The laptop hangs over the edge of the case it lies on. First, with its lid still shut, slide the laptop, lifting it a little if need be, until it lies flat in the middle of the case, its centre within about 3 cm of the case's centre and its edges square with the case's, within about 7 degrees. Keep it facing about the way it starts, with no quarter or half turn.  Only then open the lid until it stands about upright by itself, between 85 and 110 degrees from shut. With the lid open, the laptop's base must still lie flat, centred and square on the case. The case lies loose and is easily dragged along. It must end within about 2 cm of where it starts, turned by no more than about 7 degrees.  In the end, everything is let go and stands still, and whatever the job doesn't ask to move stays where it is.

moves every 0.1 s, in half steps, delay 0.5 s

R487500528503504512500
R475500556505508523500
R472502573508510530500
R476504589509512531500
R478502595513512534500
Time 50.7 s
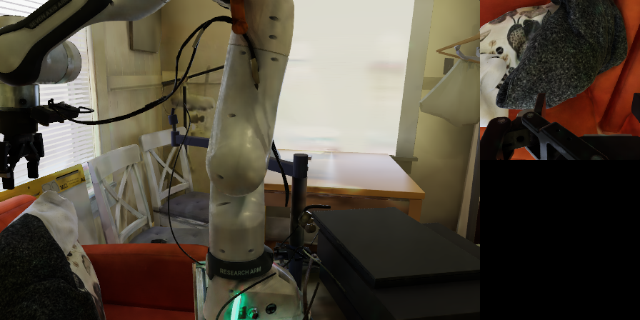C513 R376566446494600498498498400088e491460427

R481498592514512532500
R485494593515514531500
R488490595515516531500
R491488592516518529500
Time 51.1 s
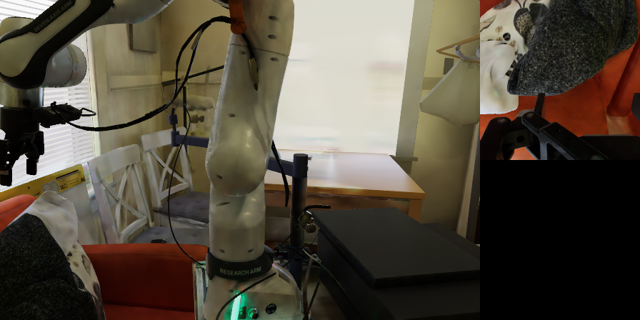C513 R370565454482598501493500400088e491460427

R497482594517522527500
R501476592517524527500
R505474590517524524500
R520456596519530526500
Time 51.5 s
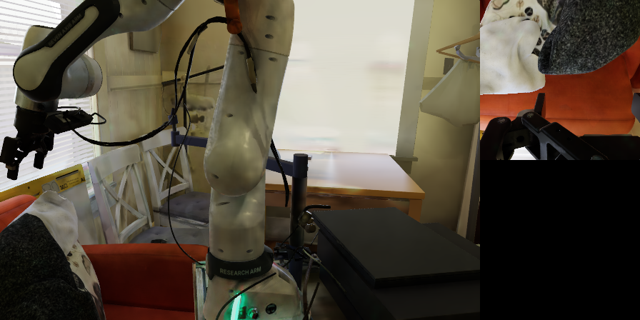C513 R366564466468595508486503401088e492460428

R535440602522536528500
R561420593523542529500
R586406579522544528500
R613394552521546525500
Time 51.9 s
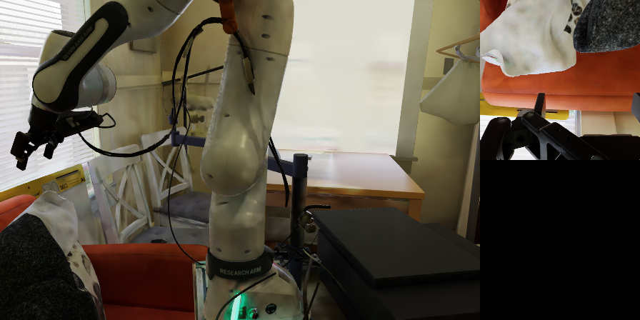C513 R365561480457588519475509404088e492460428

R631386533521548522500
R647386512520548517500
R617420498516534509500
R625424491515534506500
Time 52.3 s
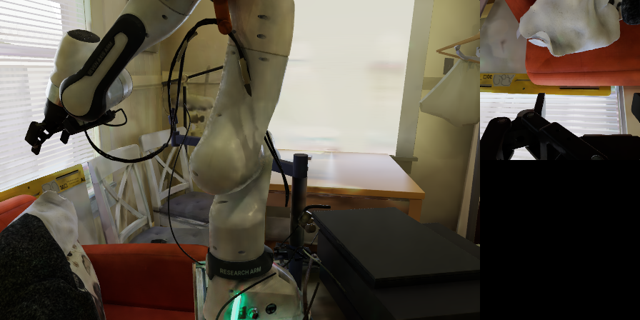C513 R369551499451578539454515412088e496460425

R633428487512536504500
R651420485510542503500
R646424482509538501500
R636432475506532502500
